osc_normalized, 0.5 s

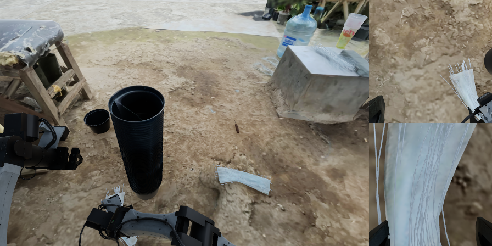R 185 204 22, 41 22 -88, 54 -84 5, 75. L 278 352 322, 49 0 -87, -1 -100 -1, 98. Camera -73 -35 861, 70 -2 -71, -1 -100 3

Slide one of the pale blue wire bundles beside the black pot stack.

[0.157, 0.061, -0.143, -0.010, 0.011, -0.138, 0.31, 0.000, 0.000, 0.000, 0.000, 0.000, 0.000, -1.00]
